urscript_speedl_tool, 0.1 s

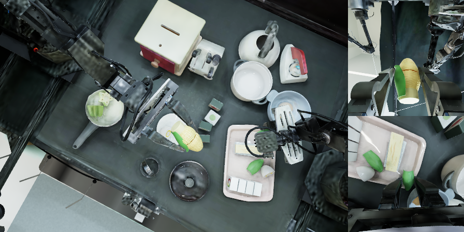R 280 687 24, -28 96 1, -22 -8 97, 28. L 27 481 8, 78 -1 -62, 62 4 78, 40. Camera 717, 0 99 12, 100 0 0

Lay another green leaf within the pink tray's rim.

speedl(in_tool([0.005, -0.014, 0.011, 0.00, 0.00, 0.00]), a=5) # right
rq_move(255) # right
speedl(in_tool([0.019, 0.001, 0.000, 0.00, -0.01, -1.25]), a=5) # left
rq_move(255) # left
